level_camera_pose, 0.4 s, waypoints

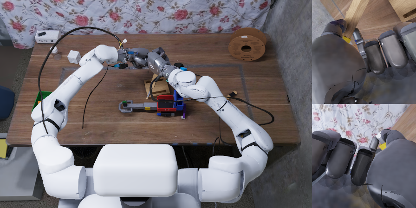R 27 957 806, 30 27 91, 93 15 -35, 8, tips -48 -155 230, -47 -171 231, -23 -145 131, -4 -146 130, 13 -153 123. L 2 1025 774, 66 51 -55, 23 55 80, 14, tips -56 160 215, -58 184 215, -29 158 121, -10 158 117, 5 162 110. Camera 1252, 0 87 50, 100 0 0
R507739452530527591593515465008t500500500i500500500m500500500r500500500l500500500 L501756444566551445523555580014t500500500i500500500m500500500r500500500l500500500

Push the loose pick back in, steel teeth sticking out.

R506742450530528591593514465000 L500756444566551445523556580000
